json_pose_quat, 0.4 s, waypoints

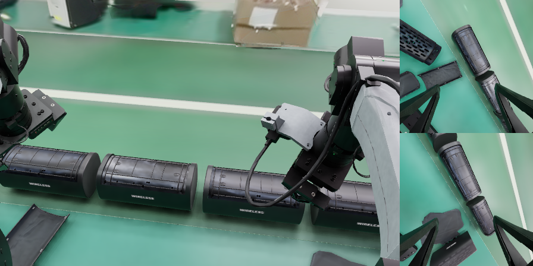R 290 -170 224, 38 11 -92, 84 -45 30, 98. L 286 317 224, 36 24 -90, 85 -49 20, 97. Camera -138 -52 647, 76 11 -64, 14 -99 0
{"right": {"position": [0.290, -0.170, 0.224], "rotation": [0.055, 0.828, 0.522, 0.197], "gripper": 0.098}, "left": {"position": [0.286, 0.317, 0.224], "rotation": [0.012, -0.834, -0.505, -0.221], "gripper": 0.097}}

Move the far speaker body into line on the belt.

{"right": {"position": [0.245, -0.203, 0.247], "rotation": [0.084, 0.874, 0.429, 0.213]}, "left": {"position": [0.246, 0.289, 0.239], "rotation": [-0.055, -0.886, -0.405, -0.218], "gripper": 0.098}}
